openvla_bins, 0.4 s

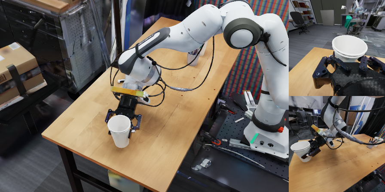R -99 160 1144, -23 90 -38, -97 -16 20, 75. Camera 989, 0 -73 -69

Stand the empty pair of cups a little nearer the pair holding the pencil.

128 128 128 128 128 129 228
